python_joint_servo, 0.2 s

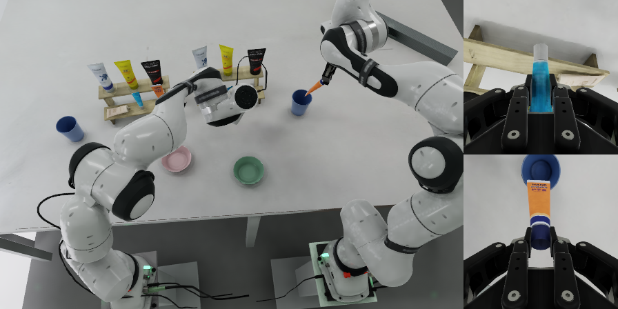R joints 107 -24 -92 -98 -26 98 -37, 578 -383 246, -2 -3 -100, 84 -54 0, 25. L joints -49 21 3 -100 42 137 91, 597 -33 138, 58 9 -81, -28 96 -9, 23. Camera -150 1 1143, 45 -1 -89, -7 -100 -2
right.servo_j([1.871, -0.427, -1.604, -1.718, -0.461, 1.702, -0.647])
right.gripper.move(0.025)
left.servo_j([-0.856, 0.359, 0.053, -1.749, 0.732, 2.399, 1.597])
left.gripper.move(0.023)

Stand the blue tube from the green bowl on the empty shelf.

right.gripper.move(0.000)
left.servo_j([-0.908, 0.440, 0.122, -1.667, 0.925, 2.424, 1.492])
left.gripper.move(0.000)
